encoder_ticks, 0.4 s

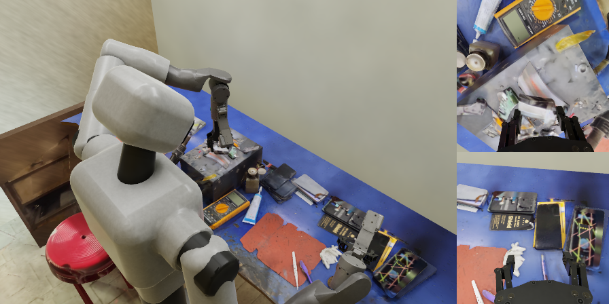R joints -7 17 23 -115 -8 55 47, 464 -329 169, 77 22 -60, 26 -96 -1, 72. L joints -119 43 133 -93 -25 10 -68, 437 248 196, 0 1 -100, -88 47 0, 52. Camera -199 -504 1054, 50 55 -67, 74 -67 0
1969,2244,2306,741,1952,2673,2585,72,696,2543,3563,984,1768,2161,1272,52

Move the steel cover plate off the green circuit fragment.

1969,2244,2306,741,1952,2673,2585,72,664,2628,3561,854,1880,2036,1258,45
